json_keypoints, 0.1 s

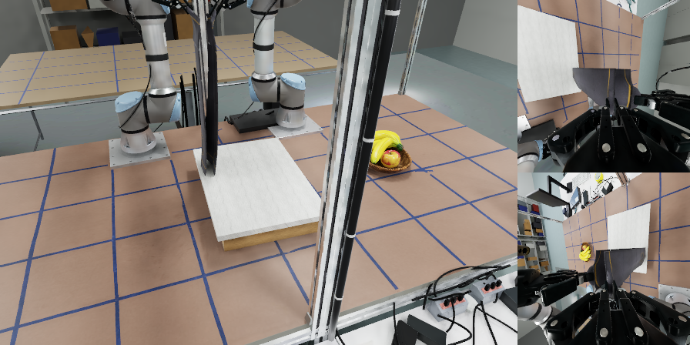R 365 -150 636, 3 57 -82, -5 -82 -57, 12. L 372 -74 622, -3 -57 -82, -4 -82 57, 12. Camera 1498 -334 815, -78 28 -55, 34 94 0
{"right": {"points": [362.0, -218.6, 733.9, 365.9, -137.0, 644.6, 364.2, -162.7, 626.6]}, "left": {"points": [376.1, -5.9, 720.2, 371.5, -87.1, 630.6, 372.7, -61.1, 612.6]}}

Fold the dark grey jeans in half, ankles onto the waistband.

{"right": {"points": [363.3, -197.1, 723.9, 367.0, -120.0, 631.5, 366.0, -136.3, 620.0]}, "left": {"points": [376.1, 15.4, 712.5, 371.9, -61.2, 619.7, 372.6, -44.6, 608.1]}}
